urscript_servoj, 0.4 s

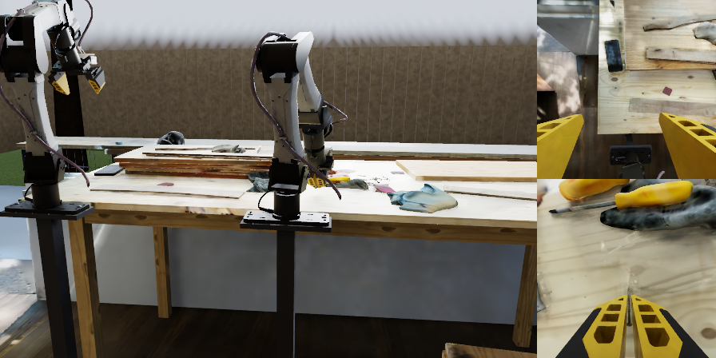R joints -14 76 31 -19 -1 -3, 272 -374 33, 44 -8 -89, -19 -98 0, 3. L joints 13 77 97 -83 7 10, 278 354 305, 47 -1 -88, 2 -100 2, 94. Camera -956 -406 326, 96 14 -22, 14 -99 0
servoj([-0.2530, 1.3219, 0.5456, -0.3353, -0.0244, -0.0544]) # right
rq_move(247) # right
servoj([0.2320, 1.3484, 1.6939, -1.4480, 0.1253, 0.1800]) # left
rq_move(0) # left

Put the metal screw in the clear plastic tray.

servoj([-0.2513, 1.2904, 0.5923, -0.3413, -0.0230, -0.0540]) # right
rq_move(255) # right
